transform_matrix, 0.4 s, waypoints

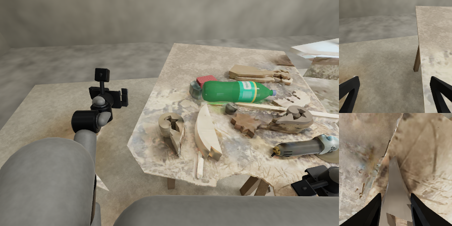R 256 -392 20, 0 0 -100, 98 21 0, 37. L 596 280 164, 95 -8 -31, -8 -100 0, 89. Base. Camera 62 62 582, 70 0 -71, 1 -100 1
right matrix: -0.209 0.978 0.003 0.256 0.978 0.209 -0.002 -0.392 -0.002 0.003 -1.000 0.020; gripper: 0.037
left matrix: 0.308 -0.079 0.948 0.596 -0.023 -0.997 -0.075 0.280 0.951 0.001 -0.309 0.164; gripper: 0.089
base: 0.000 0.000 0.000

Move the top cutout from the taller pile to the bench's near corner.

right matrix: -0.211 0.977 0.015 0.260 0.978 0.211 -0.009 -0.394 -0.012 0.013 -1.000 0.017; gripper: 0.000
left matrix: 0.309 -0.077 0.948 0.596 -0.023 -0.997 -0.074 0.280 0.951 0.001 -0.310 0.164
